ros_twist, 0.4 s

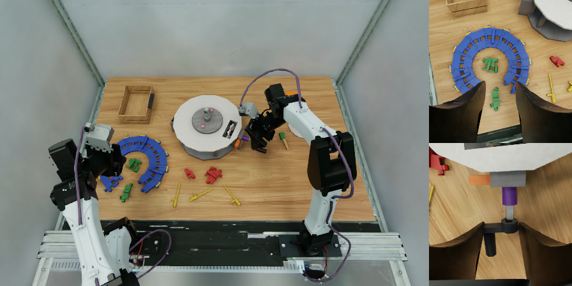R 358 -137 88, 3 55 -84, 90 -38 -21, 50. L 224 328 216, 82 -19 -54, -23 -97 -1, 43. Camera -142 -3 941, 50 2 -86, 2 -100 -2

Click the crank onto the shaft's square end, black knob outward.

right_twist: {linear: {x: 0.005, y: 0.014, z: 0.001}, angular: {x: 0.00, y: 0.00, z: 0.00}}
right_gripper: {position: 0.035}
left_twist: {linear: {x: 0.000, y: 0.000, z: 0.000}, angular: {x: 0.00, y: 0.00, z: 0.00}}
left_gripper: {position: 0.044}
